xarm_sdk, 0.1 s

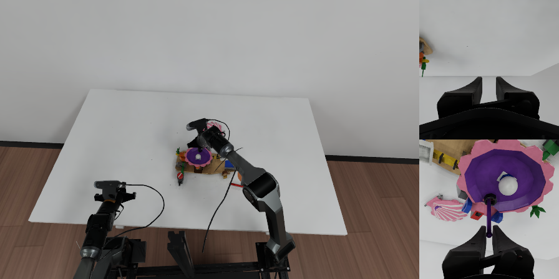R 437 1 176, 45 20 -87, -40 92 1, 7. L 217 314 175, 81 7 -59, -7 100 2, 18. Camera -156 -22 1053, 57 -2 -82, 1 -100 3
right.set_servo_cartesian([436.7, 1.3, 176.0, 179.5, 29.6, -156.5])
right.set_gripper_position(63)
left.set_servo_cartesian([216.7, 314.3, 175.4, 177.6, 54.0, -178.0])
left.set_gripper_position(151)

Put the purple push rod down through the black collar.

right.set_servo_cartesian([435.7, 5.0, 176.6, 178.7, 30.1, -157.1])
right.set_gripper_position(31)
left.set_servo_cartesian([216.7, 314.4, 175.5, 177.6, 54.1, -178.0])
left.set_gripper_position(156)
